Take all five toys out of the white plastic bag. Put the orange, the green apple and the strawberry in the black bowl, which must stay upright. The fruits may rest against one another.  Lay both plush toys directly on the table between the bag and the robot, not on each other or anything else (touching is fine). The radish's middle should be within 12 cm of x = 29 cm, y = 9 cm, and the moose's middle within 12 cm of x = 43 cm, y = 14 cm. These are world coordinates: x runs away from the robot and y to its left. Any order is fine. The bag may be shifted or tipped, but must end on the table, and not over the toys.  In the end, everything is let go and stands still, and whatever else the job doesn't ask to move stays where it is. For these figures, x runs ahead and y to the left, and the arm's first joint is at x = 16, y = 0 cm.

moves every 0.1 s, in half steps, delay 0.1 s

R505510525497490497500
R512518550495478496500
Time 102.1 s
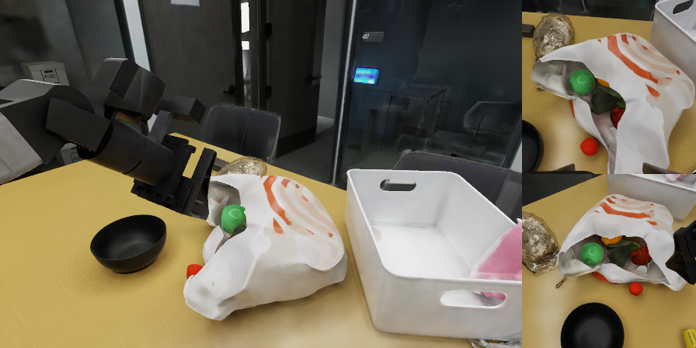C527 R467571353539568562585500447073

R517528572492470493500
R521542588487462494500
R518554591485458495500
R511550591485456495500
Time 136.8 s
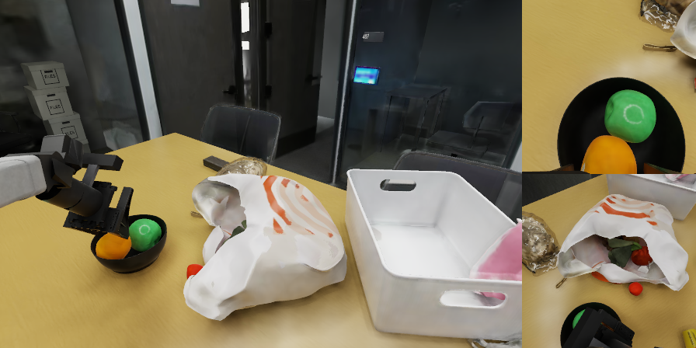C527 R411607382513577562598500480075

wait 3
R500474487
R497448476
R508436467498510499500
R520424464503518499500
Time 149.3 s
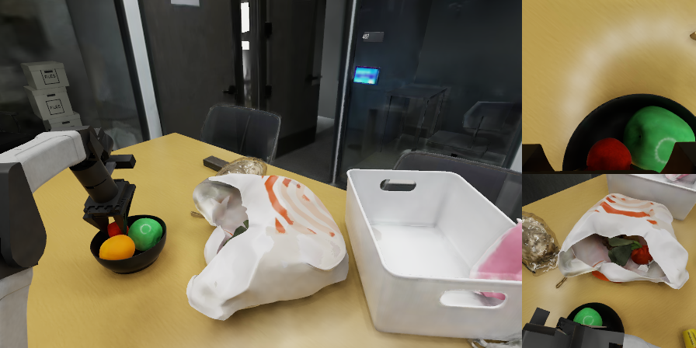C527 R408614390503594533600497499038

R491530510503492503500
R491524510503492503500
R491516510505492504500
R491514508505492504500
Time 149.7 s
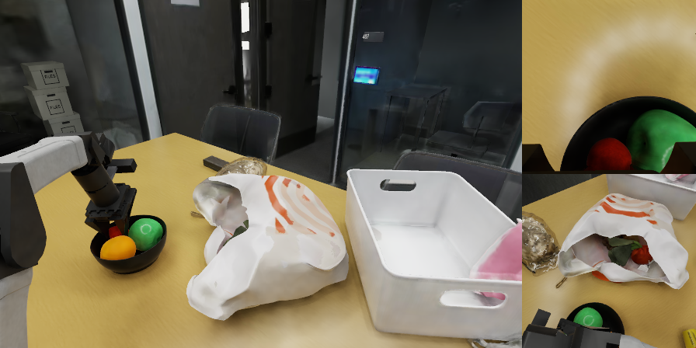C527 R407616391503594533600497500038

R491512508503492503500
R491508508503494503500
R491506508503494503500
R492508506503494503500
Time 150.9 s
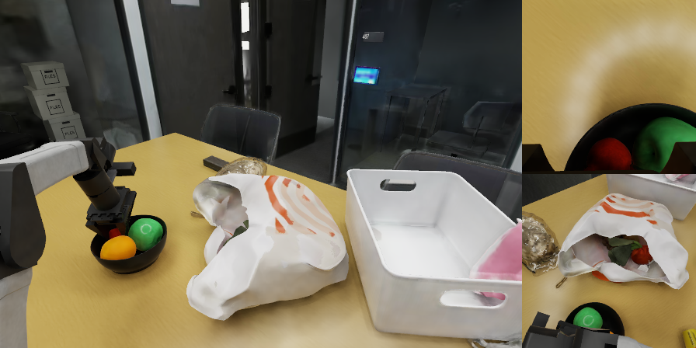C527 R406619392500594534600499503038

hold
hold
hold
hold
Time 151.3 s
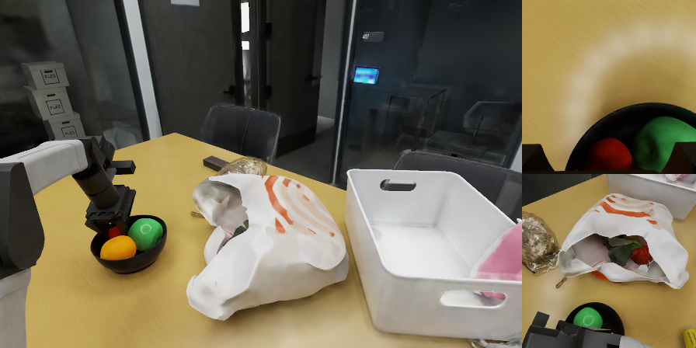C527 R406618392500594535600499503038

R501502498498500499515
R501502498498500499515
R501502498498500499510
hold
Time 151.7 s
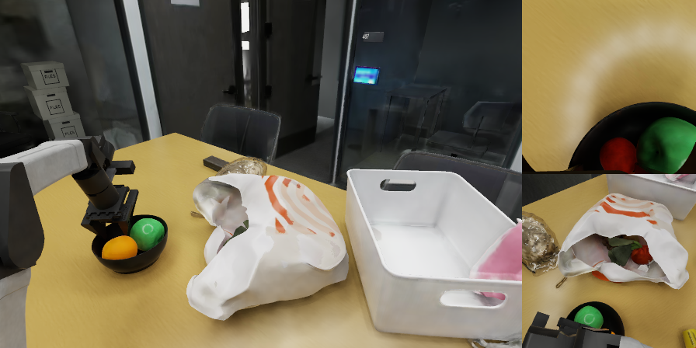C527 R406618392500594535600499503054

hold
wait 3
R503474490
R503448482
R503422476
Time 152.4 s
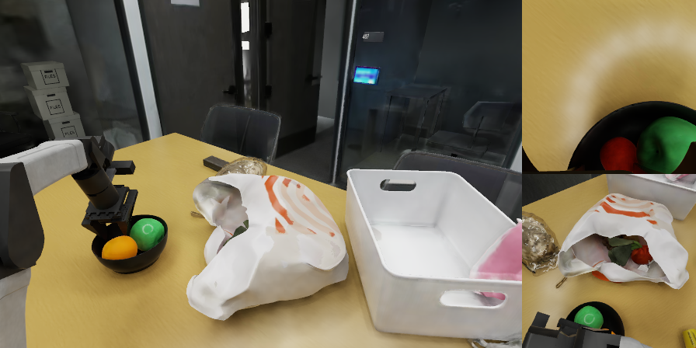C527 R406617391500594534600499503052

R506406475
R528416465
R549434457500498500500
R572460451498496499500
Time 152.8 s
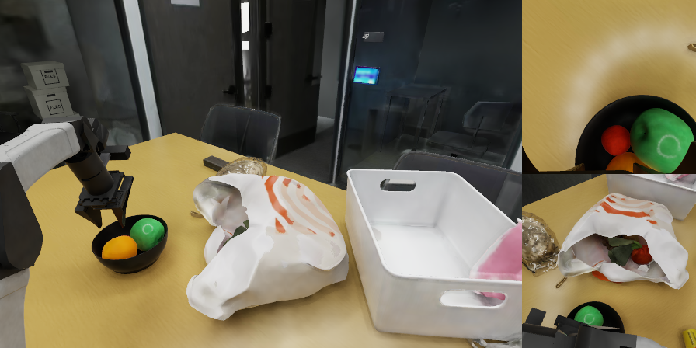C527 R407606390500593536600499503052

R589478456498494499500
R595496456496494499500
R589506463496492499500
R582506467498488499500
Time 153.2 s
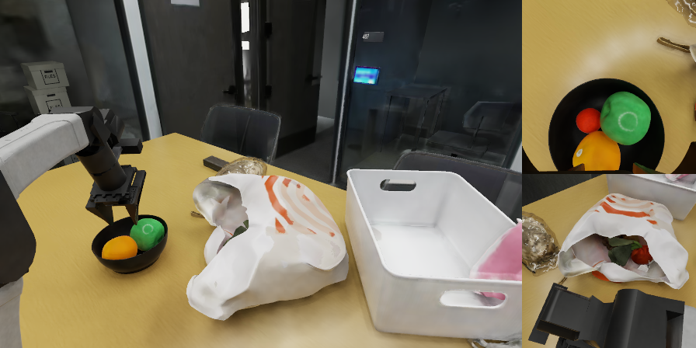C527 R420601383500593537600499503052

R580500472502488501500
R581494477506488502521
R584492480508488500521
R583492482508488500512
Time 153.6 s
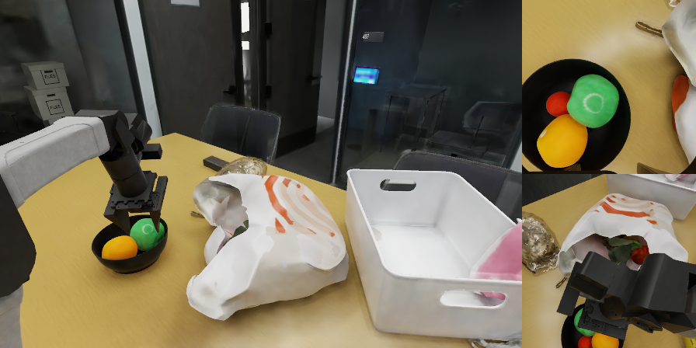C527 R432602378499594535600499506068

R581494481508488500500
R581496481508488500500
R580498479506486500500
R582496479506486500500
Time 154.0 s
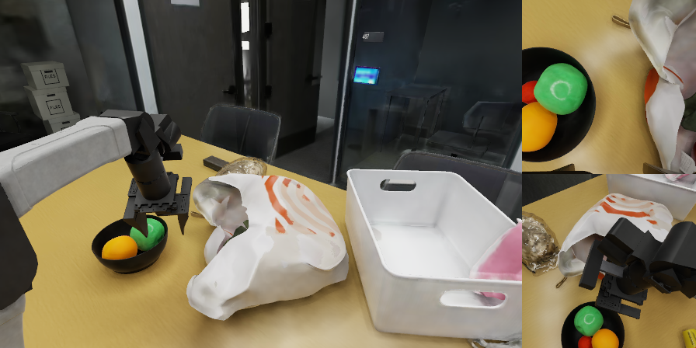C527 R446601374497593537600499508074

R581496477506486500500
R581496477506488500500
R579494474504488499500
R579494474504488501500
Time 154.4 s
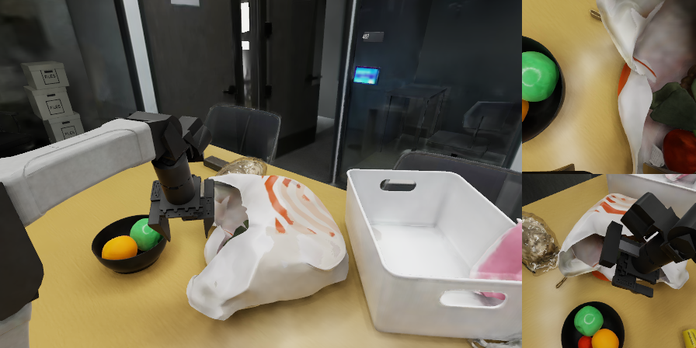C527 R459601370497592540599499511074

R581494477504486501500
R582500477501486503500
R581512477497488503500
R574522477494488506500
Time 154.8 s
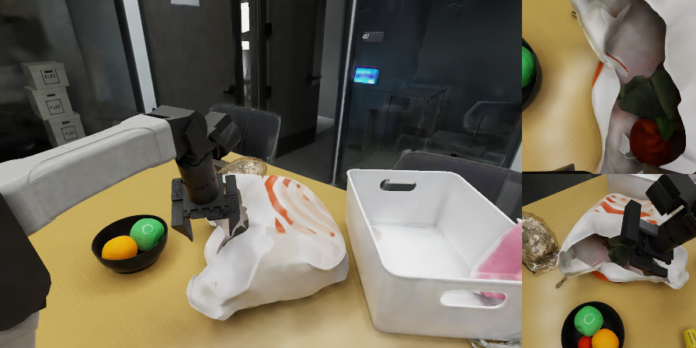C527 R472597366498590544599496514074

R563522478494488506500
R552520481496490507500
R531518487496492507500
R524516489496492507500
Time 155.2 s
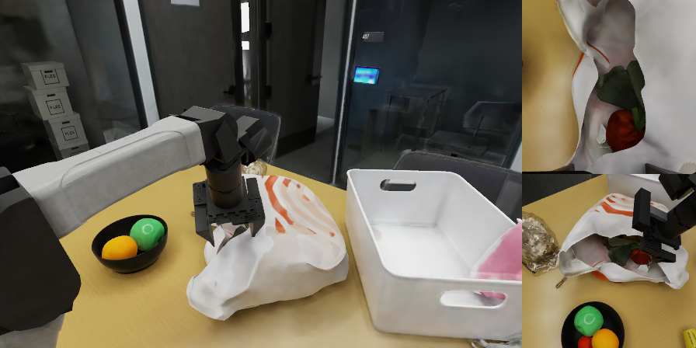C527 R483597363496590544598495517074

R524518491496494507500
R528518492496496507500
R528520490496498507500
R528522490496498507500
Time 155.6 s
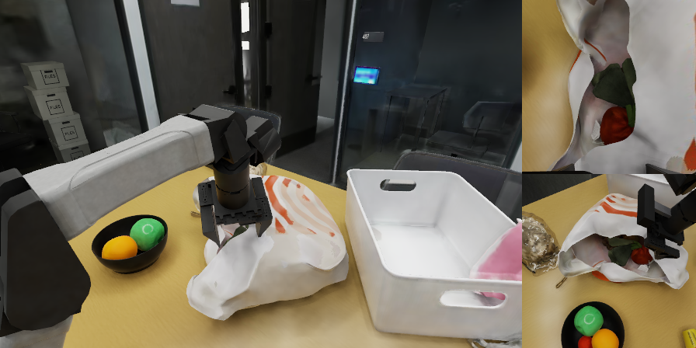C527 R486596362495590544598495520074

R524520491496496507500
R524520491496498507500
R523520493496498507500
R517522493495498509500
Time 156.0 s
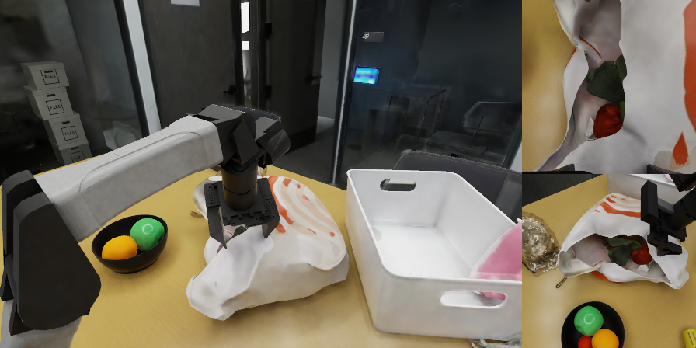C527 R488596361495589545598495521074

R514522494495498509500
R510522495495500509500
R508522496496500507500
R508522496496500507500
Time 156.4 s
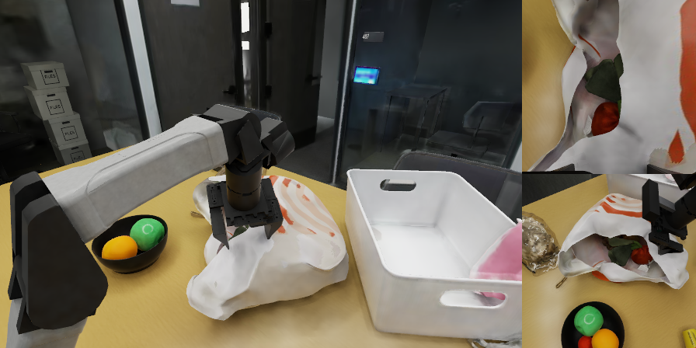C527 R489596361494589544598496522074

R509522497496500507500
R508520496496500505500
R505512497
hold
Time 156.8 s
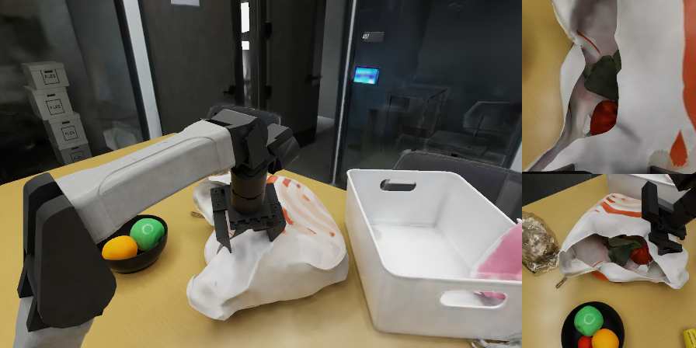C527 R490599360492590543598498522074

hold
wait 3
R498524512
R499548525
R498572535
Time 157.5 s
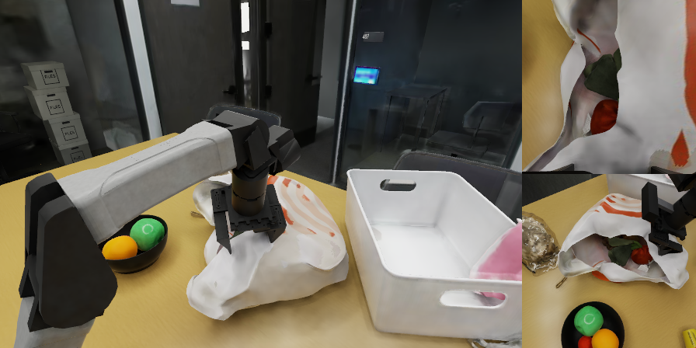C527 R490600360491590542598500522074

R503576545
R504566556506502494500
R507560559509504492500
R509554551509506492500
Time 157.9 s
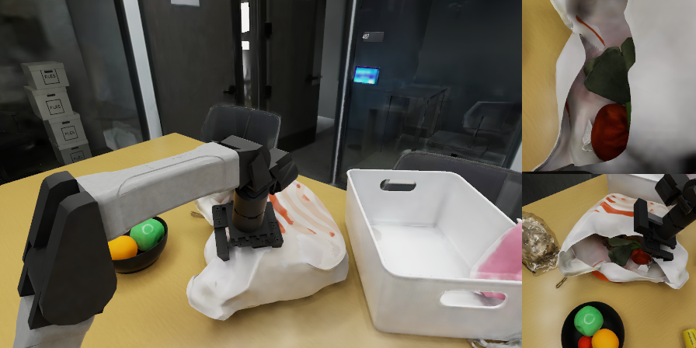C527 R489611363488591540597503523074

R510554543506506494500
R508544536504506495500
R507534531504504495500
R505526525502504494500
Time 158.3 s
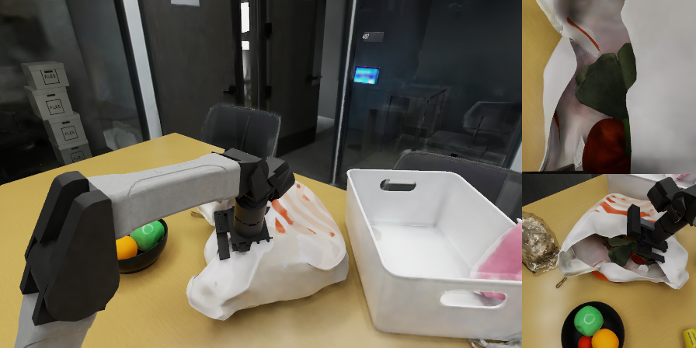C527 R489617367489590542597501523074

R505520518501504496500
R503520516
R502520513
R502518513501504498493
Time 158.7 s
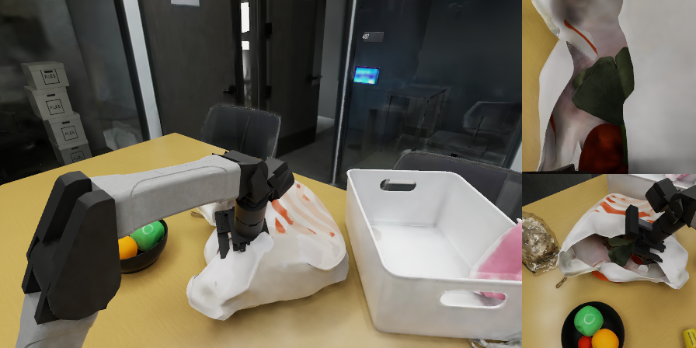C527 R489617368490590543597500523074

R502516513501504498493
R501514511499504497487
R500512506499504497487
R500510500499502497487
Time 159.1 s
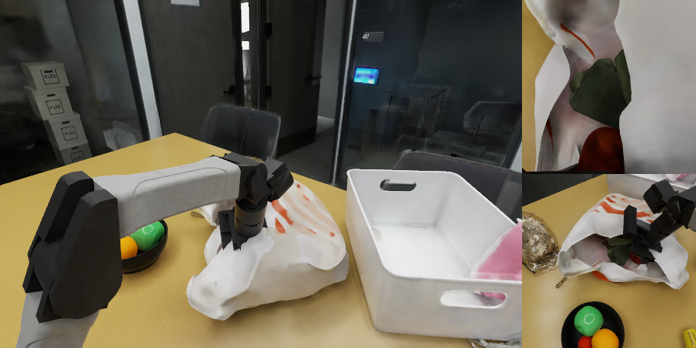C527 R489619370491589544598500522060

R501508496498502499487
R501506496498500499493
R501506496498500499487
R501506496498500499493
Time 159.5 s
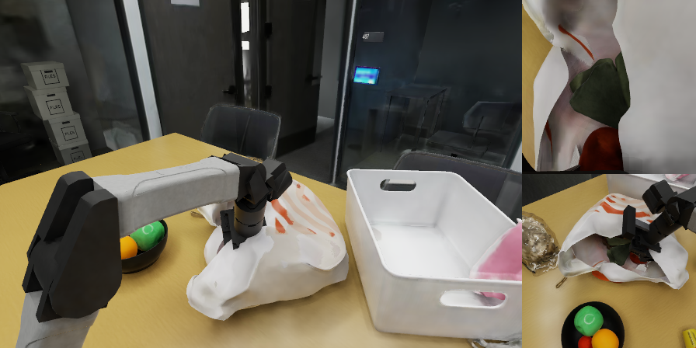C527 R489619370491589544598499521055

R502506494496500499493
R500478494502500501493
R498448493508500500490
R496420492514500502490
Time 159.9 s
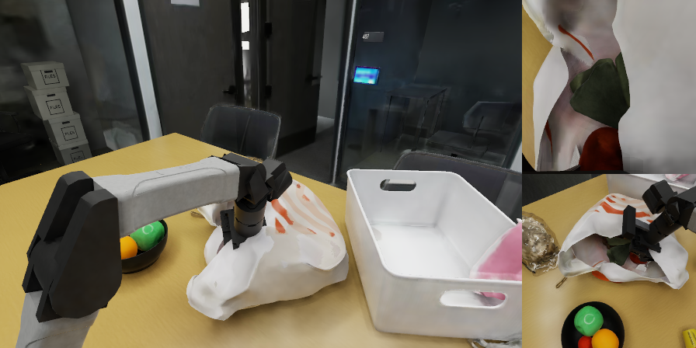C527 R489619370491589544598499521055

R495392490518500503490
R487368488518498503487
R483358482516498503487
R473358471511498504487
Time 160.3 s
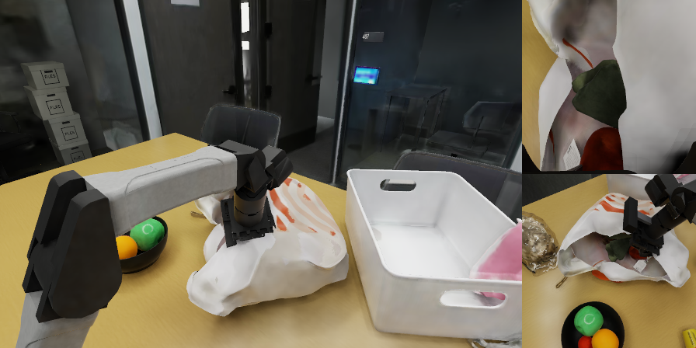C527 R490610372492587548598498521050

R466368462506498506493
R466406460501498509493
R470444463499498510493
R473480466496498513490
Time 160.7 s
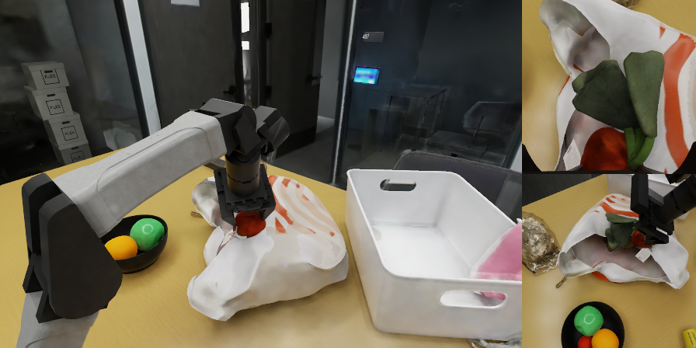C527 R489593371495585553598493521050

R478488470496498513490
R484486476499498510490
R487484481500498508490
R492482485502500507490
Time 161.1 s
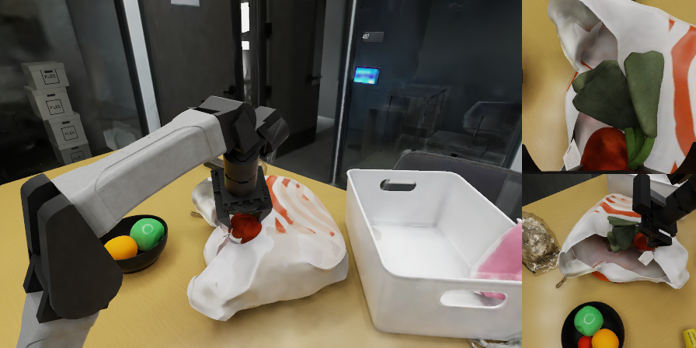C527 R487593369491586551598497521050

R494484492
R495492496
R496496499
R499496502
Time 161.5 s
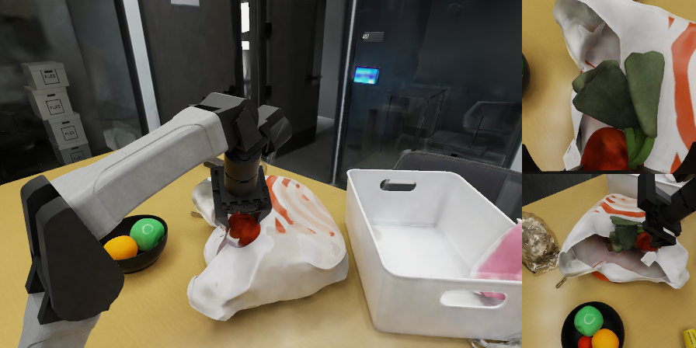C527 R486591367489585551598501520050

R502496501
R502496501
R502496501
R502496501
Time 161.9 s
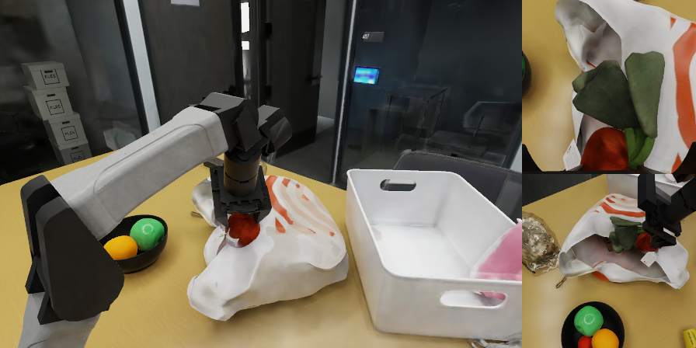C527 R486591367488585551598501521049

R502496501
hold
R500496500
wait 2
R475500486497496497490
R451502474494494498490
R430504462492492498490
R426494462494490492490
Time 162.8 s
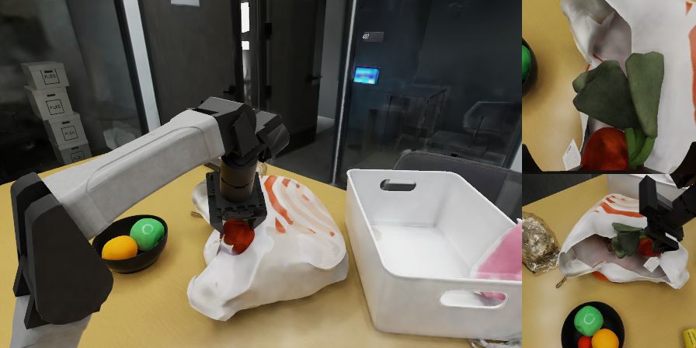C527 R482593363485587548598505522049

R427492467495488488490
R432496468495488488490
R437504468493490489490
R437510466492490491490
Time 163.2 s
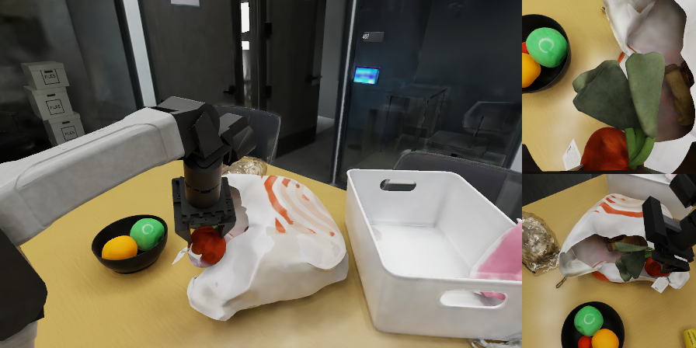C527 R469592357482588544596506527049

R438512464492492491490
R434510463492492491490
R434508463492494491490
R434508463492494491490
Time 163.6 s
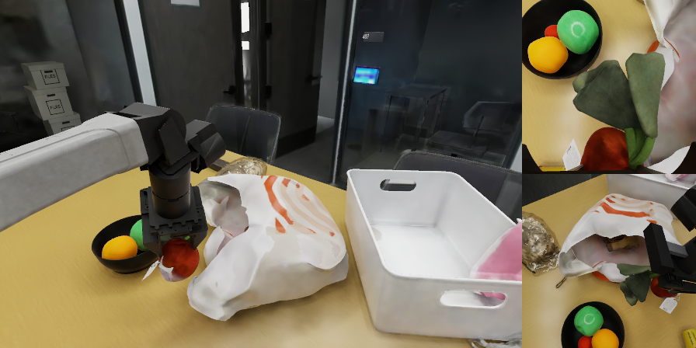C527 R456594350479590537593507535049

R435512461490496493490
R435514459490498493490
R433514458487498494490
R432514456487498494490
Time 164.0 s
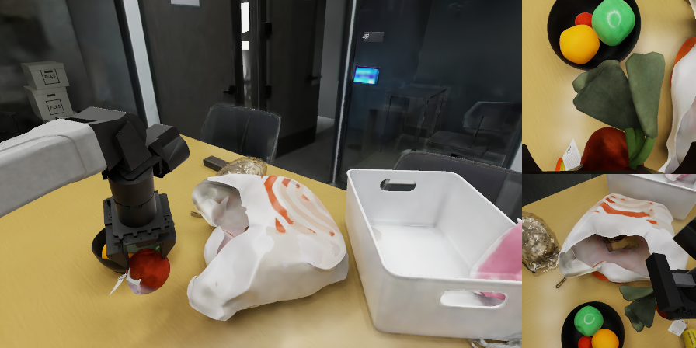C527 R445595345478592533591507541049

R432514456487500496490
R429518451487500496490
R430518449484500497490
R429518446484500497490
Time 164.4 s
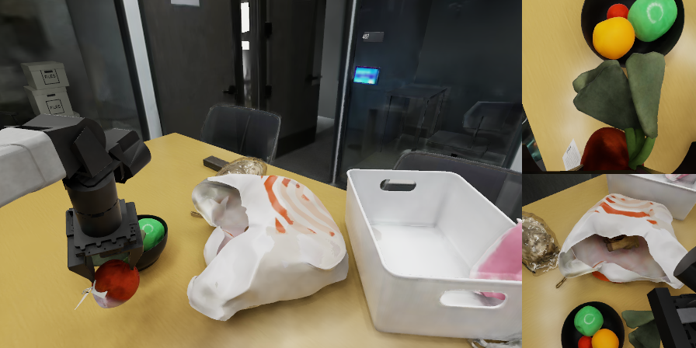C527 R433596339477593528588508546049

R431518447482502497490
R430520443480502496490
R432526441480502496490
R435534440478502495490
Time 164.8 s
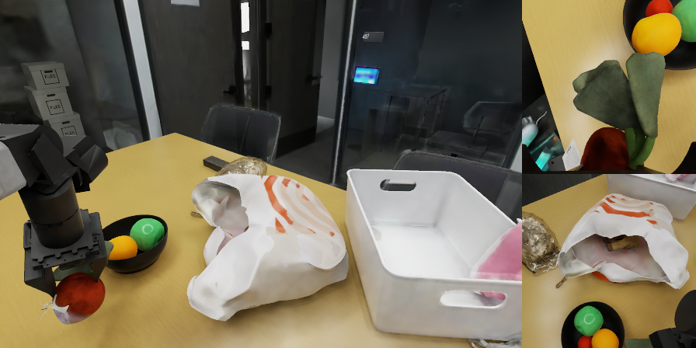C527 R418597332475594521584511553049

R446550445481506494490
R455562457483508493490
R472572475490510493490
R485568495496512492490
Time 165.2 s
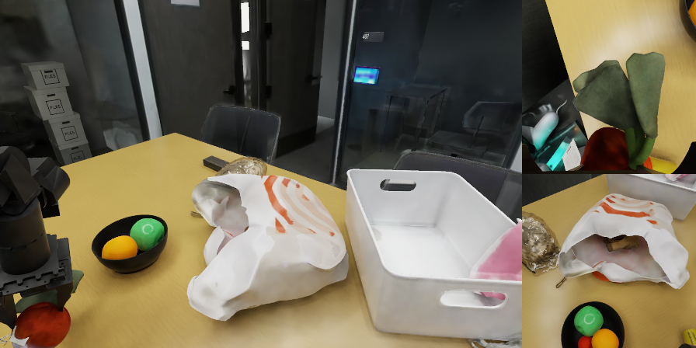C527 R408604323474596509582517555049

R493562510502512494490
R497540516506510494490
R499536516508506496490
R500534515508506496490
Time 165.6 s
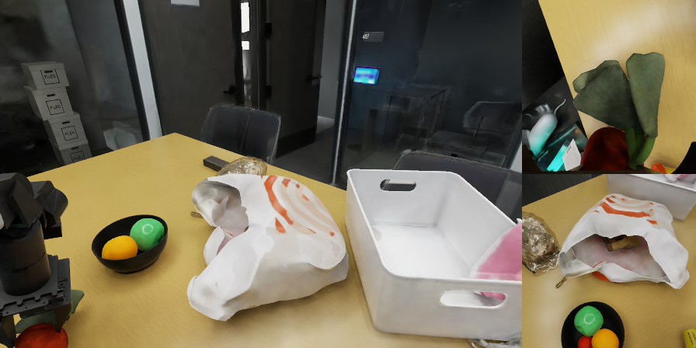C527 R407612322476597506584518552049

R501536511506506495490
R501532509504506495490
R501528509506504495490
R501528509504504495490
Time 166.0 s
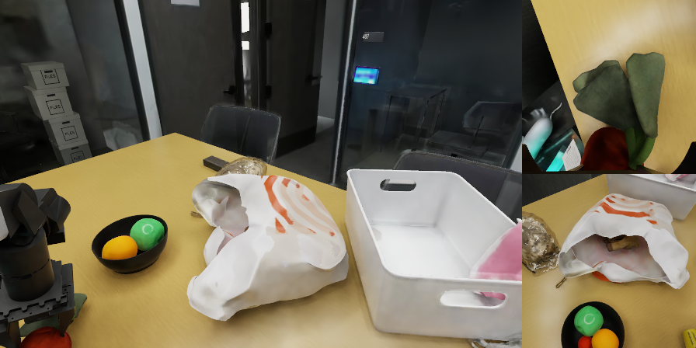C527 R407615322476597507584518552049

R502530507504504495490
R502528507504504495490
R503524505504504495490
R503518505502504494490
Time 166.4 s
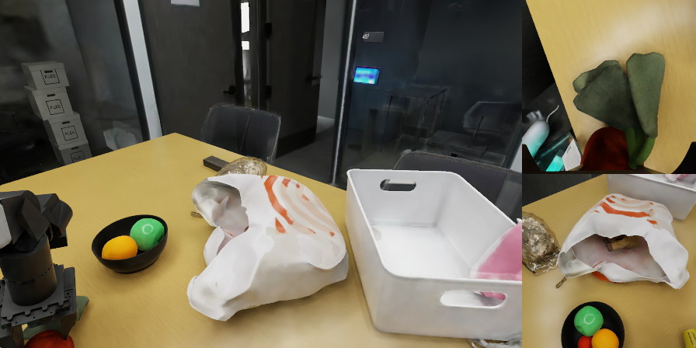C527 R406618322475597507584517552049

R503514505502504494490
R503514505502504494490
R503514505502504494490
R503514505502504494490
R503512503502504494490
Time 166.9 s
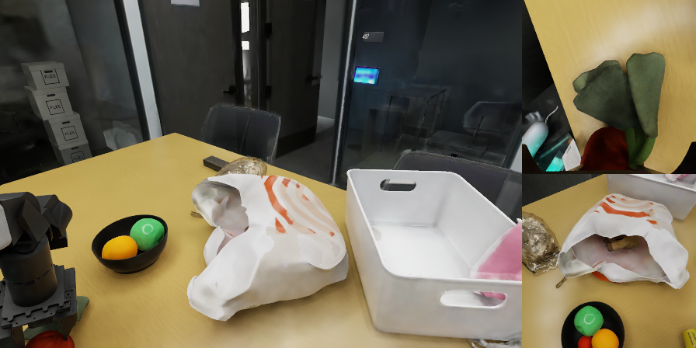C527 R406619323476597508584517552049

R503512503
R503510503
R506510502
R506510502
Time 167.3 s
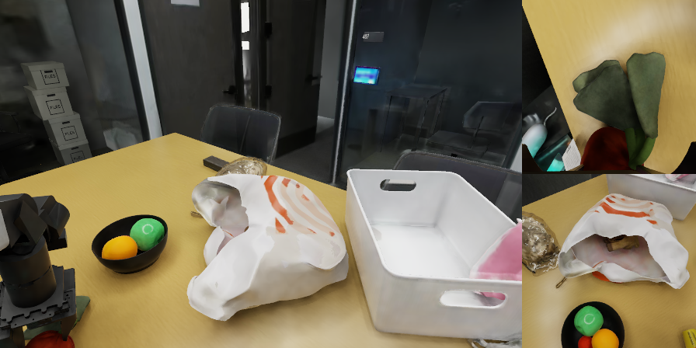C527 R406619323477597509585516551049

R506510502
R506510502
R506510502
R506510502
R506510502
R506510502
R506510502501500498526
R506510502501500498526
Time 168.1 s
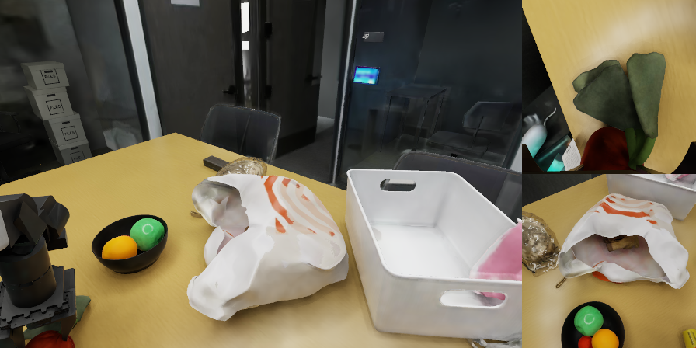C527 R406619323477597509585515550052

R504508501499500497519
hold
R499494502
R499494502
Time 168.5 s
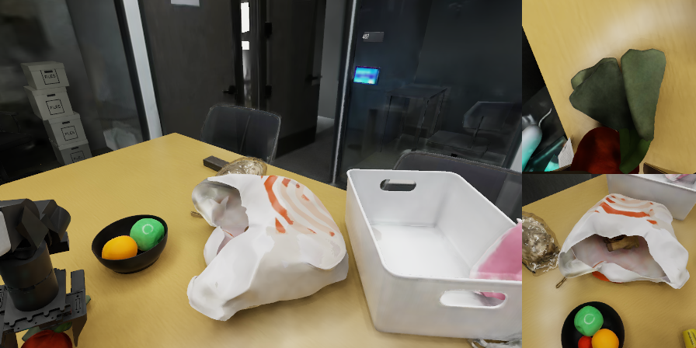C527 R407621323479597509585514550074

R504466499
R511438497
R519414493
R526408483
